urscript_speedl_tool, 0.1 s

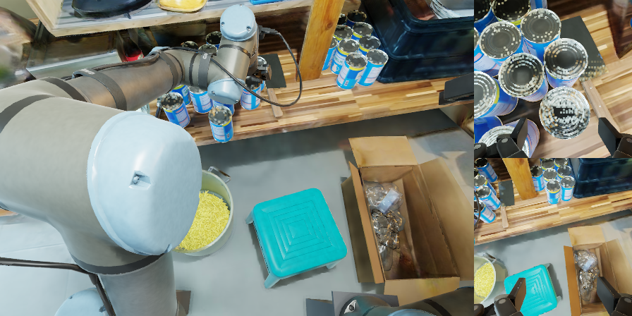R 371 348 275, 2 89 45, 100 1 -7, 87. L 10 627 607, 9 91 40, 98 0 -21, 87. Camera 763, -4 89 45, 100 4 0

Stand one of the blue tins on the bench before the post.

speedl(in_tool([0.000, 0.000, 0.000, 0.00, 0.00, 0.00]), a=5) # right
rq_move(0) # right
speedl(in_tool([-0.008, 0.018, 0.064, -0.01, -0.01, 0.04]), a=5) # left
rq_move(0) # left
